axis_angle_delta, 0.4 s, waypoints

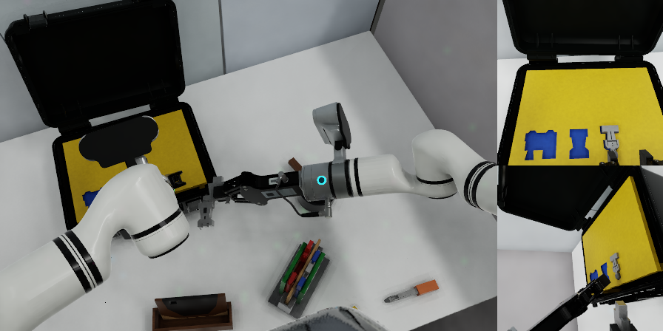R 397 -55 181, 36 87 -35, -8 -35 -93, 8. L 466 38 155, 54 -2 -84, 0 -100 2, 31. Camera 90 12 841, 45 -17 -88, -35 -94 0

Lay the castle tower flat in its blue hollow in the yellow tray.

right position: 0.0 0.0 0.0; rotation: -0.41 0.05 -0.91 0.1; gripper: 0.0
left position: -7.6 -1.8 5.6; rotation: -0.65 0.02 -0.76 18.6; gripper: 4.2
